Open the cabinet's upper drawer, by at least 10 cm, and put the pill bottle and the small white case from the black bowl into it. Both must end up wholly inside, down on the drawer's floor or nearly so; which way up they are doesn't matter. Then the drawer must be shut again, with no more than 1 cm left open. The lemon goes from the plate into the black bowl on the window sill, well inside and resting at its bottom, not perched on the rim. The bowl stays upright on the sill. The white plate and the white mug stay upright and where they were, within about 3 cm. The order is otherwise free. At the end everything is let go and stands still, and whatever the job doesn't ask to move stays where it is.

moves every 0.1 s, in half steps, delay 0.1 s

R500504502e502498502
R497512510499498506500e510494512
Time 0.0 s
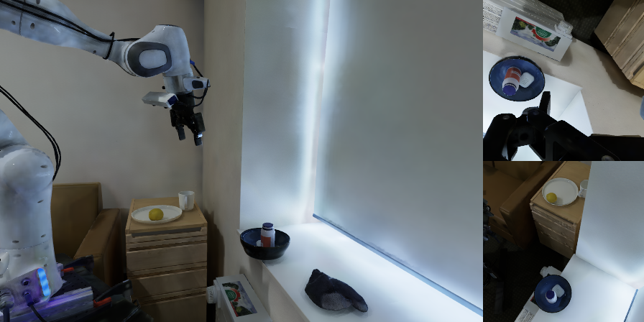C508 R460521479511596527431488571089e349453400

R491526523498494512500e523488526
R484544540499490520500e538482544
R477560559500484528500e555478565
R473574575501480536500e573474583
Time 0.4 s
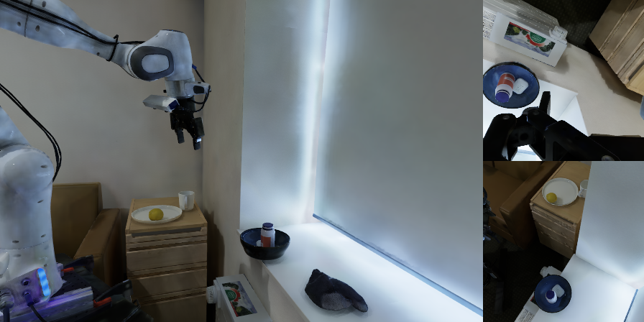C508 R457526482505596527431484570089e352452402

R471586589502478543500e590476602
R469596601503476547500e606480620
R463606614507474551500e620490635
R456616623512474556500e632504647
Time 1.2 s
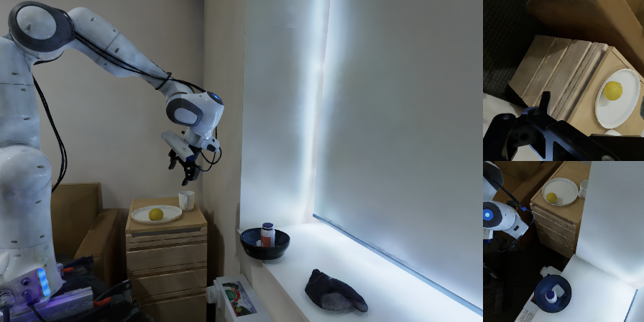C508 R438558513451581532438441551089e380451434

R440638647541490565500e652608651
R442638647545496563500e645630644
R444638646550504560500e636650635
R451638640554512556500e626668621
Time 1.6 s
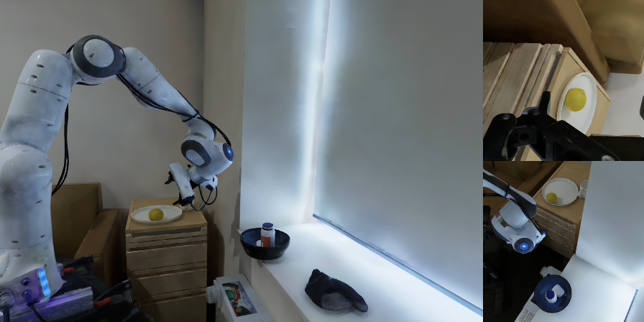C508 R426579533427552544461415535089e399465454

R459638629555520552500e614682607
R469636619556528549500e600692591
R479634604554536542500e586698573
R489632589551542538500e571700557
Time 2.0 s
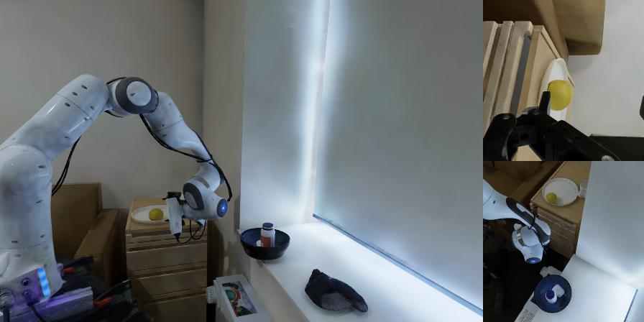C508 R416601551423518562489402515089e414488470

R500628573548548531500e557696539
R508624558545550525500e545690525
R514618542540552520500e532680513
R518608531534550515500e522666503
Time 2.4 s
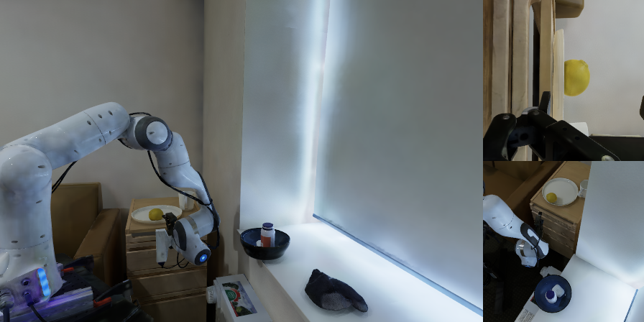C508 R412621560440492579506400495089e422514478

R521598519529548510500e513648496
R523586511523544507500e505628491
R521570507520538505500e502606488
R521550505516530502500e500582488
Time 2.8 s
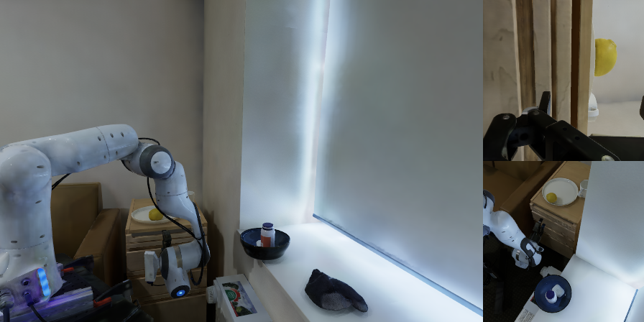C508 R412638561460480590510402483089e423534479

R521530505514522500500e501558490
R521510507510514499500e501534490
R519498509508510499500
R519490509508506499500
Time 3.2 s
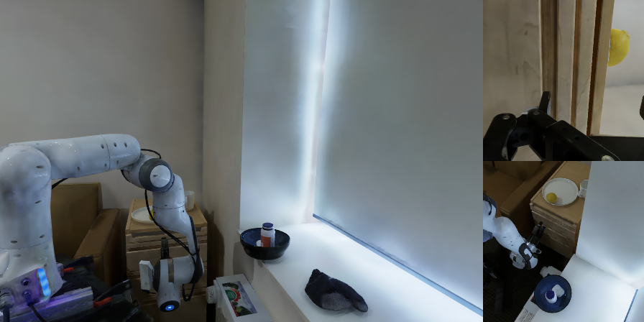C508 R412645561469477592509403479089e423543478

R517488509506506499500
R513490506506506499500
R511492506506506499500
R510494503504504499500
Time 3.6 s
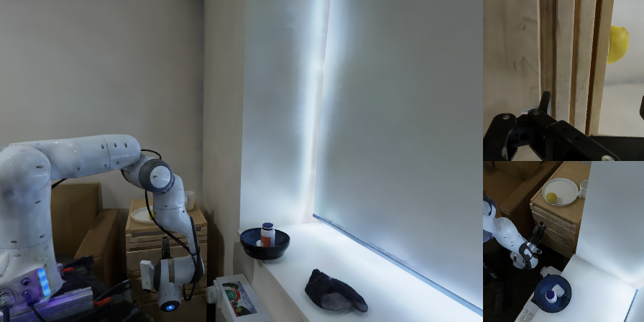C508 R413644562470476592508403477089e423543478

R506496503
R504498501
hold
hold
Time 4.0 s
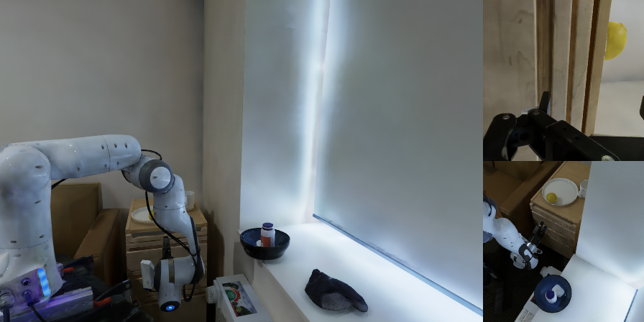C508 R415643562471475592508403476089e423543477

hold
R490498525
R485496550
R475496573
R469500586
R468504578
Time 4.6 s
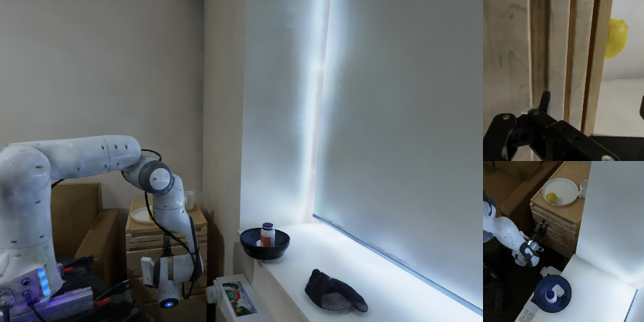C508 R414641568473472592508404473089e422544478

R472508565494496499500
R482512544494496501500
R490514529494496501500
R495490518494496501500
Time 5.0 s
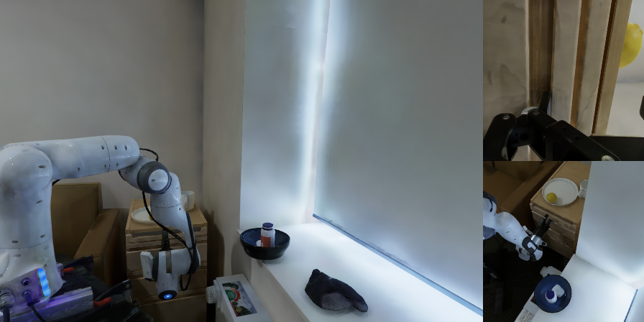C508 R410640577473472592506404472089e419544481

R496466512493496503500
R497448508492496503500
R497430506492496503500
R500426498493496503500
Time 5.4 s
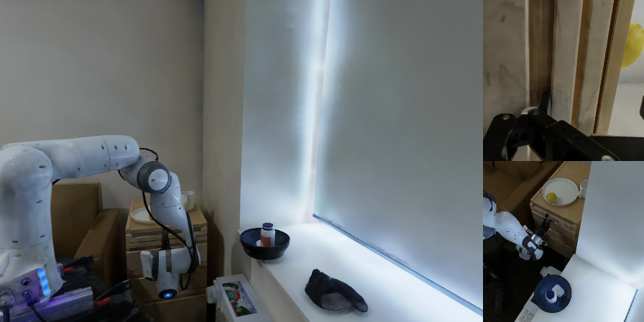C508 R410640578473473592506404474089e419543481

R501422490
R508422475
R512422459505496505500
R517422438507496505500
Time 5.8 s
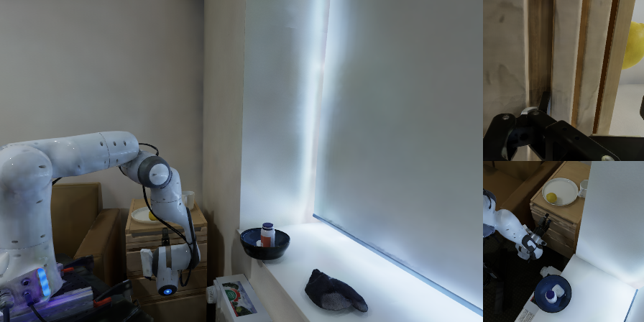C508 R410640577473478594505403478089e420539481

R522422420507496505500
R528422403508494503500
R530420393510494503500
R531420387510494501500
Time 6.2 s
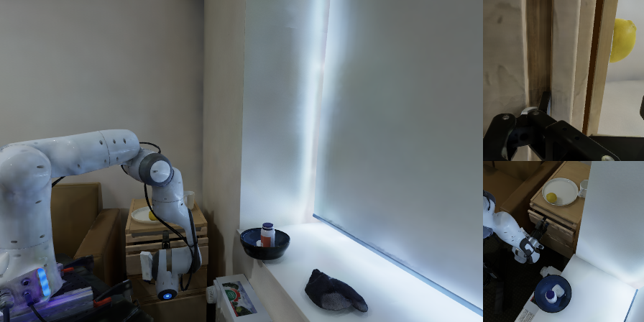C508 R413640568473478594506402479089e422538479

R531420387510496501500
R530420389510496501500
R530420393510496501500
R527420395510496501500
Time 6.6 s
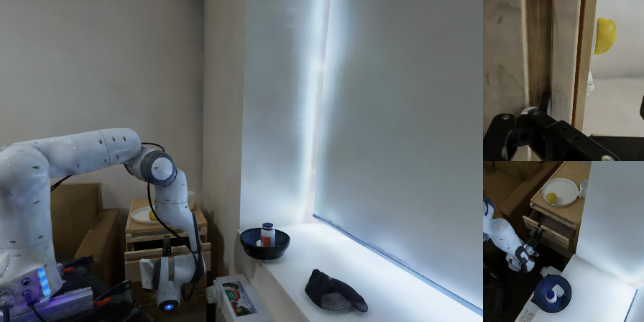C508 R418640553473478594506402479089e427536474

R527420395510496501500
R524440402510496501500
R523460412510496503500
R515488436510496503500
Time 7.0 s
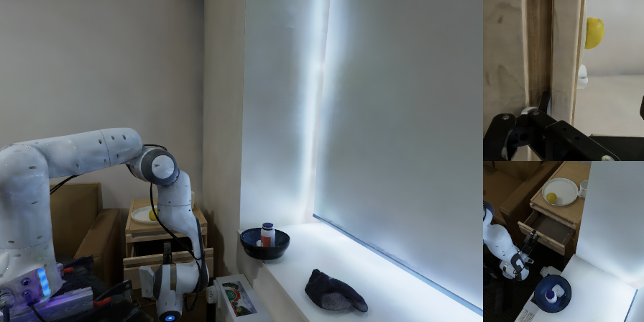C508 R422640540473478594506402479089e430536470

R508518457510496503500
R502546472508494501500
R500546474506492499500
R499534467504492499500
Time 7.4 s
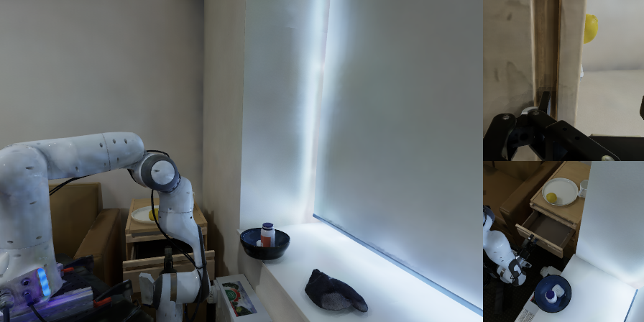C508 R425642534475474593507403475089e432541466

R502512458498492498500
R503486452498492498500
R503430462488488486500
R502382474475484476500
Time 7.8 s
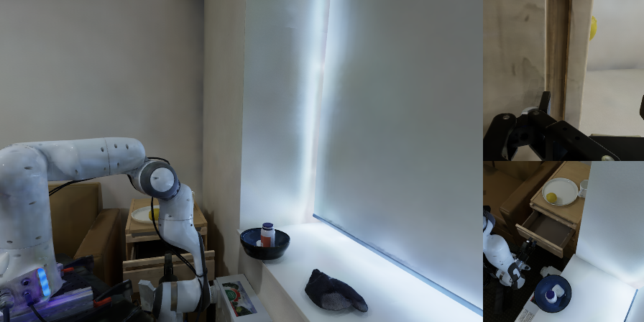C508 R426644529475473593507404474089e432543465

R502342488462482466500
R494364497466484471500
R488352500460482468500
R482348497458484468500
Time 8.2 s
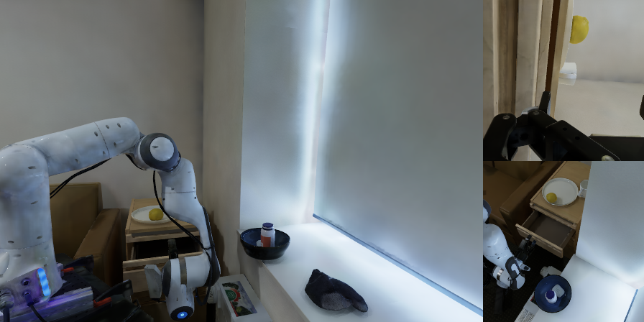C508 R430629528467485593496402483089e430522468

R485340490453484465500
R494326489451486463500
R490362486461492474500
R490356486463494474500
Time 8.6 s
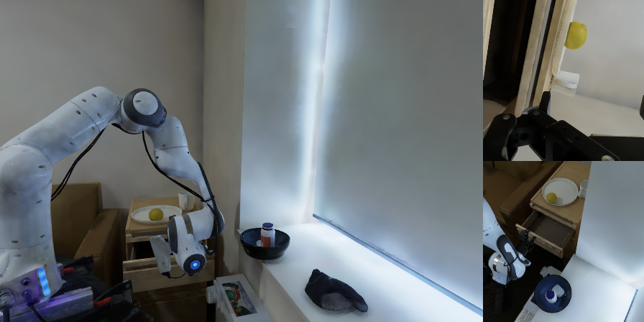C508 R432610530459509591478403499089e419492469

R488358482461492474500
R495348481456492469500
R492376485467494477500
R486408486480500487500
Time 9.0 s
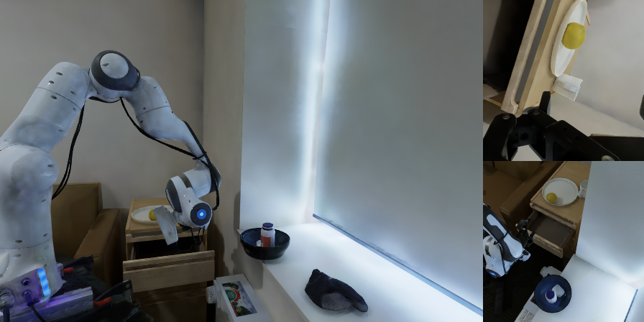C508 R435592531458530585462408513089e403470461

R479454479488502496500
R480492473490502503500
R484506473490502503500
R487506478492502503500
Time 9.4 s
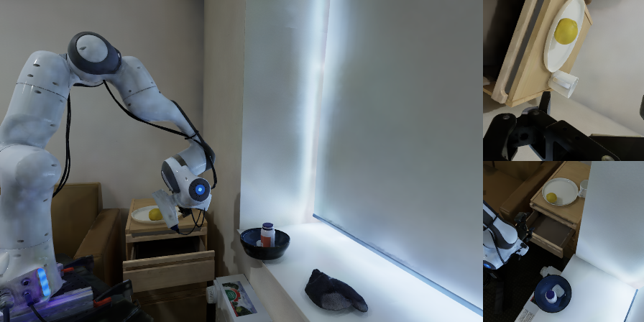C508 R434583531459535584458411516089e395461454

R492498487494502501500
R495490493
R496488499
R498488500
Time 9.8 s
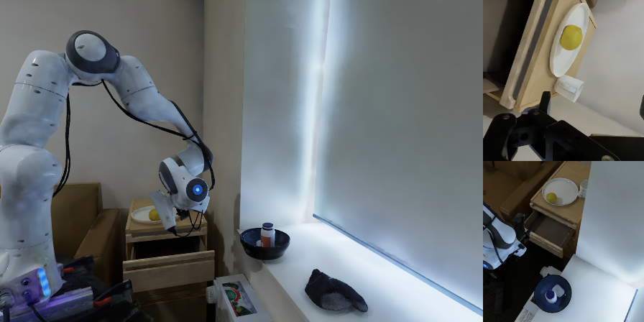C508 R433584528459537583459411520089e394461453

R500494500
hold
hold
R502504500
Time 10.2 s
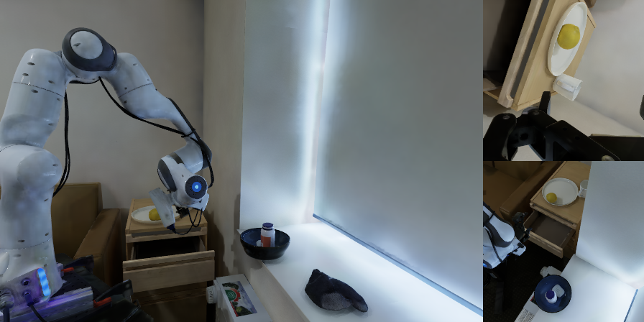C508 R432582528459537583459411520089e393460452

R502504500
R502504502
R502504502
R502504502
R502504502
R502504502
R502504502
R504506501498498500500e505504505
R509510495494494497500e508504503
R518516486489490494500e512506502
R534520477483486491500e518508499
R553526469477482489500e527510496
R573528460472478484500e533514495
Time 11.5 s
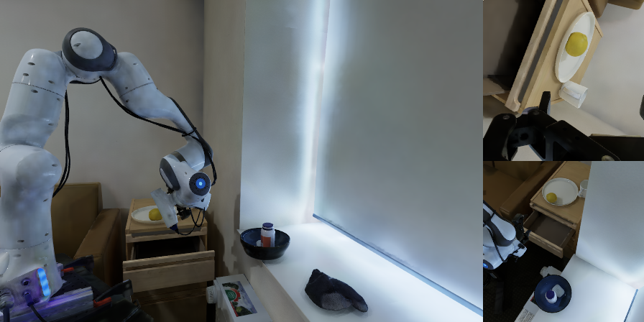C508 R434585525457544579455414523089e394460451

R592532451467476479500e537516493
R611532443463476474500e542518492
R631528436462478470500e544518488
R650522431460478466500e546520487
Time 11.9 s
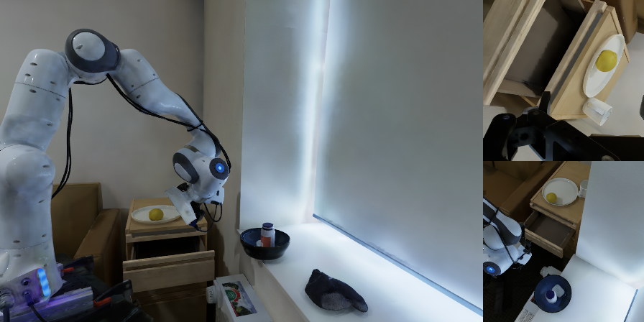C508 R447589516454562564441425531089e398461449

R668514425461480462500e549520483
R683502424462484458500e550522479
R695490423462486454500e548522477
R699476424464488452500e546522474
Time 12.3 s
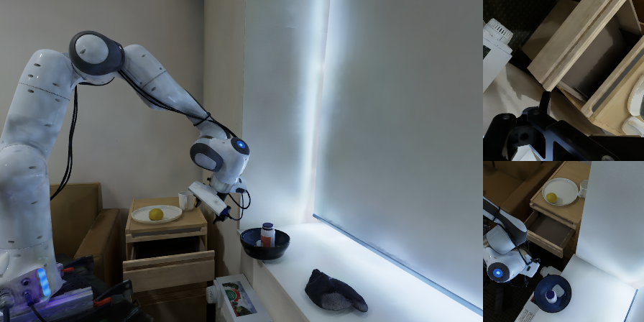C508 R471590502465583543423448538089e403462446

R696464428468490453500e544522472
R690454433472494456500e542520472
R677450437476496458500e540520474
R658450444481498461500e536520475
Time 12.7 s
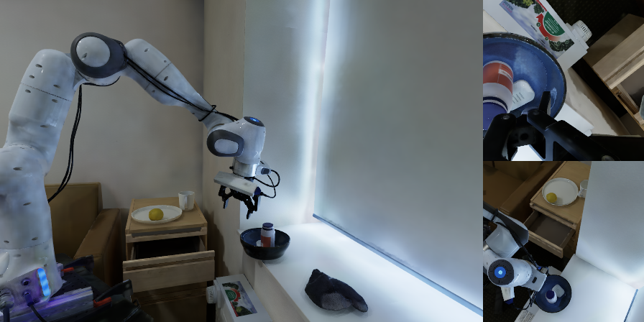C508 R500583489487596526411478540089e407464441

R634454455485498467500e533518479
R604464467489500476500e529516482
R571478482492500485500e524514487
R541494494497500492500e519512493
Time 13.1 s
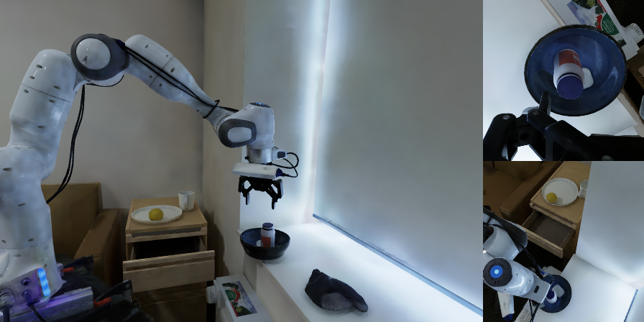C508 R519574481504598517408497539089e410465438

R522504501
R514508504
R510508503
R510508501
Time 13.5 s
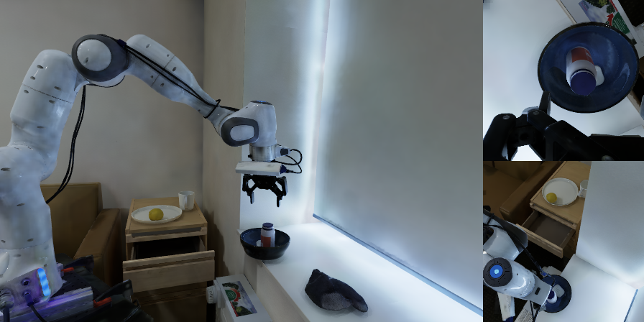C508 R522573481507598516408500539089e411465437

R508506501
R506506501
R504502501
hold
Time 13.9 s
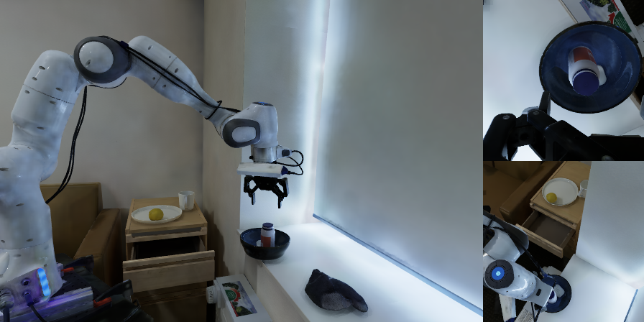C508 R523574481507598516408500539089e412466437

hold
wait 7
R499528506
R502558512
R505578519
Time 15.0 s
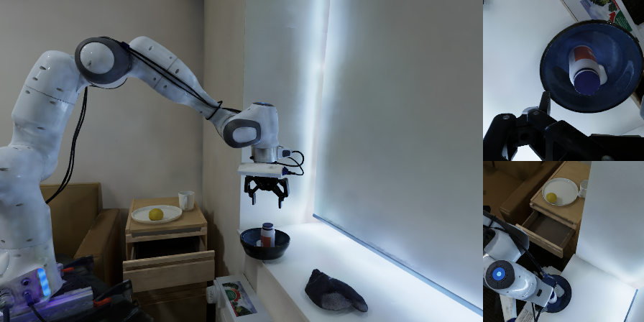C508 R524575481507598517408500539089e413467437

R507596523
R508602525
R510594526
R513584522
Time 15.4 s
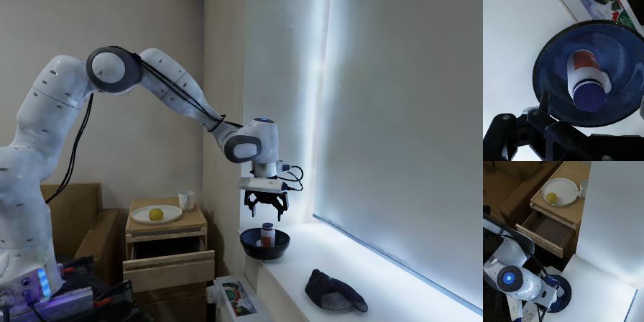C508 R524588484506598517408499539089e418472439

R515574520
R516562516
R516556514
R512544512
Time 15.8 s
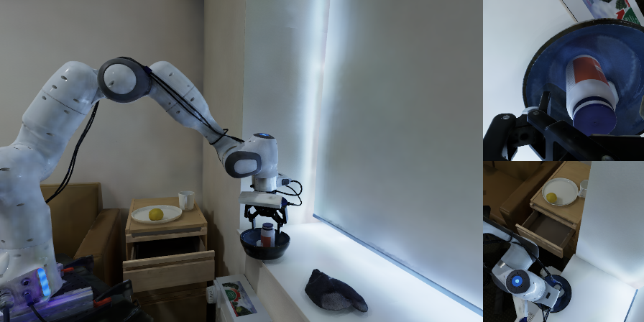C508 R524599486506598517408499539089e423477441

R512536512
R509522509
R507512507
R505504505
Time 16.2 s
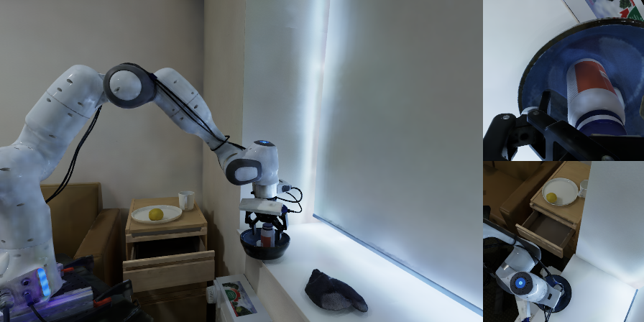C508 R525604487506598517408499539089e425480442

R504502503
R504502503498500498460
R502504502498500498460
R502504502498500498460
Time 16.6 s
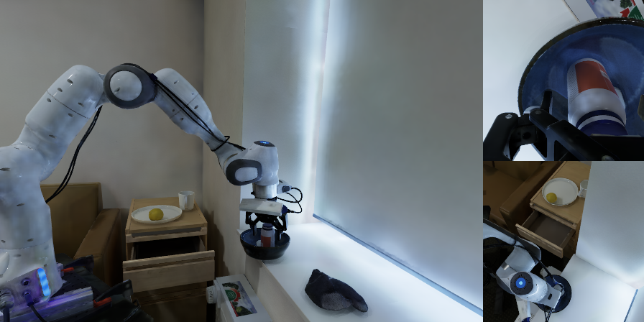C508 R525605487506598517408499539081e425480442

R502504502500500498460
R502504502500500498460
R502504502500500498460
R500504502500500500460
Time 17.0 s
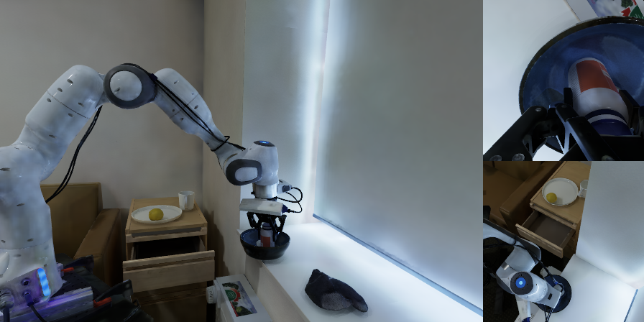C508 R525604487507598517408499539050e425480442

R500504502500500500460
R496460501500500500460
R492416499
R488372498
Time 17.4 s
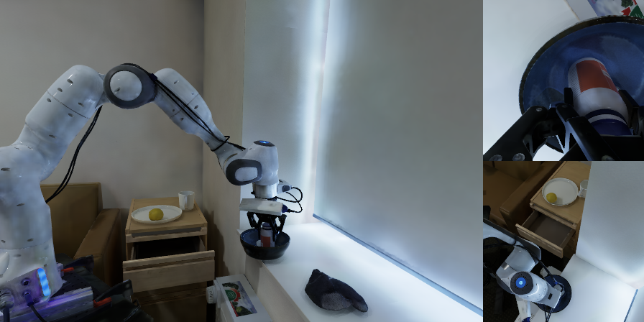C508 R525604487507598517408500539049e424479442

R481340493
R477368489
R476412486
R476458484
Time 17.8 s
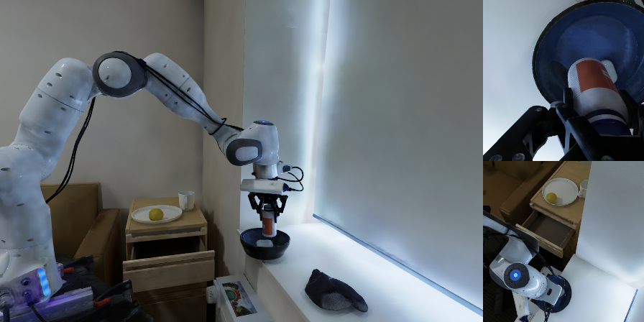C508 R526586489509598518408501539049e419473441

R476488482495502505490
R476498482495502505490
R482492485
R487486492
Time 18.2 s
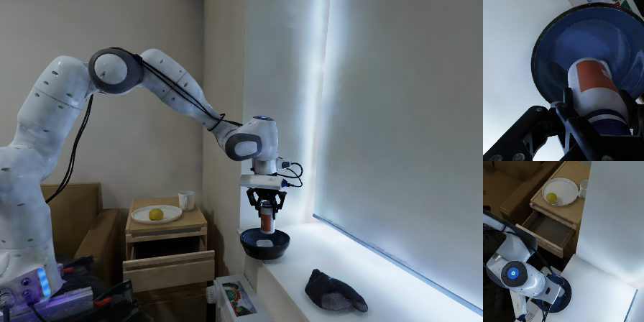C508 R525585487507598517408500540049e417471440

R492484497
R496488499
R498494500
hold
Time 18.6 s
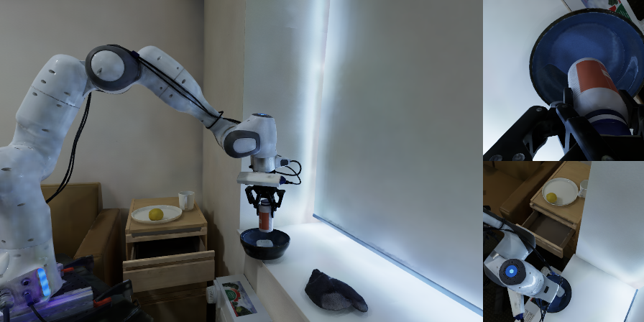C508 R523582487507598516408500540049e416470440

R502504500
R504506501
R504504501
R506504501
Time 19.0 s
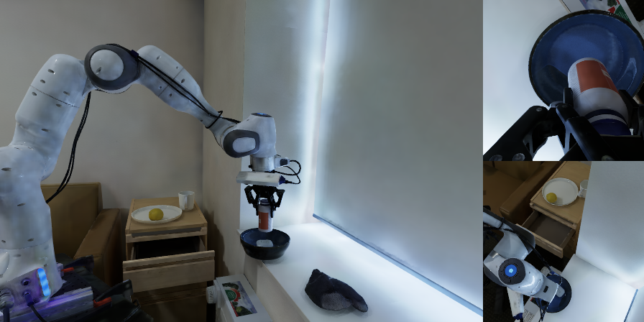C508 R523582486507599516408500540049e415469440

R506502503
R506502503
R506502503
R506502503
R482502524502498500490
R461504545502496500490
R443504560502494500490
R429500571502494498490
R423494570502494498490
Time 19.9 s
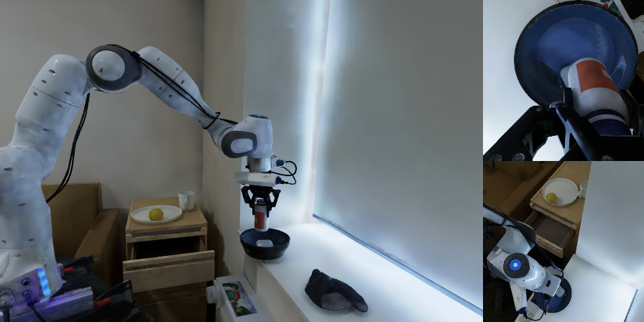C508 R518584492505599516407499538049e414469442

R422490563501494496490
R421486559501496496490
R421488557501496496490
R421488557503496496490
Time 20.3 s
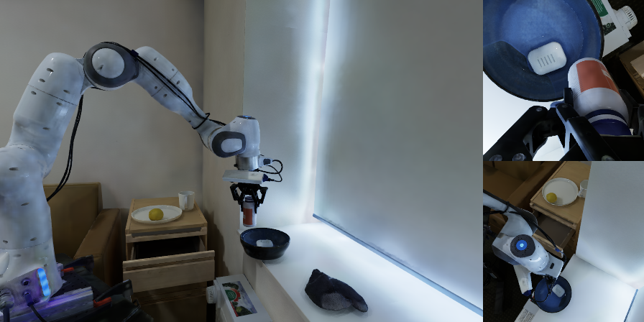C508 R508584504505599516406499535049e410467445

R421492557503494496490
R421494557503494496490
R421496555
R421500555500496498490
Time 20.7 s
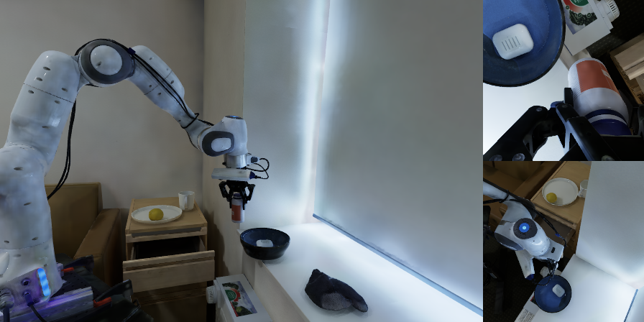C508 R497585514504599516405499532049e406465447

R421502555500496498490
R423504556503494496490
R425508556503494496490
R424512554503496496490
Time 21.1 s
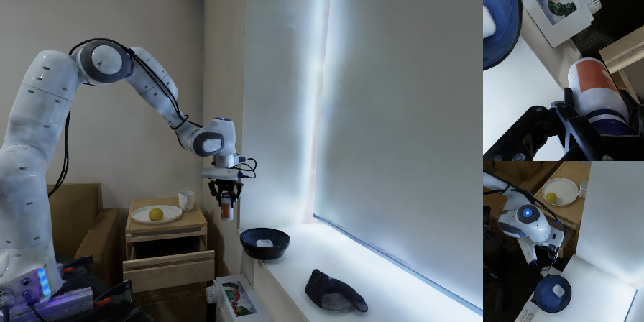C508 R486586523504599516404499529049e403464449

R426514550503496496490
R426520550503496496490
R426522550502494498490
R428526550
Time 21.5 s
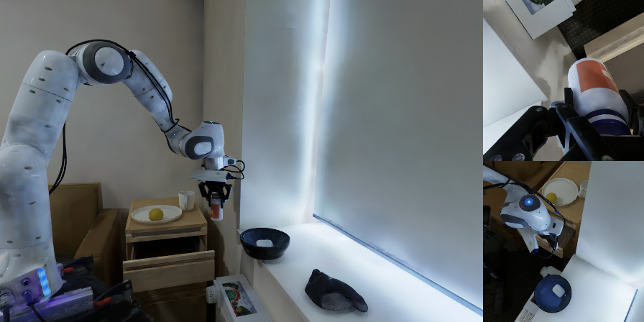C508 R475590532503599516403499526049e401464452

R430532550502496498490
R434538553503496496490
R436542553503494496490
R433546555502494498490
